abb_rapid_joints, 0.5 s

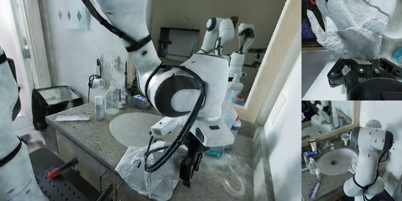R joints -26 0 -20 -148 -6 152 51, 319 -339 42, 2 -9 -100, 100 -6 2, 65. Camera -35 -369 403, 80 45 -39, 53 -84 11
MoveAbsJ [-26.3,0.1,-19.9,-147.9,-6.4,152.3,51.4], vmax, fine, tool0;
g_MoveTo 65.1;

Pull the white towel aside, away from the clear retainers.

MoveAbsJ [-25.9,-2.0,-19.8,-149.2,-7.8,150.1,54.0], vmax, fine, tool0;
g_MoveTo 66.2;
